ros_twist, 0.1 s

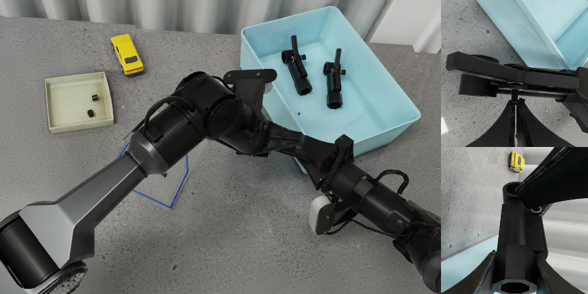R 343 -218 125, 77 59 -25, 19 16 97, 30. L 346 -145 134, 22 -50 -83, -31 -85 43, 0. Camera 0 -3 714, 50 -10 -86, -2 -99 11

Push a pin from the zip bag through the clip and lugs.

right_twist: {linear: {x: 0.000, y: 0.000, z: 0.000}, angular: {x: 0.00, y: 0.00, z: 0.00}}
right_gripper: {position: 0.000}
left_twist: {linear: {x: 0.012, y: -0.008, z: 0.010}, angular: {x: -0.05, y: -0.04, z: 0.01}}
left_gripper: {position: 0.000}
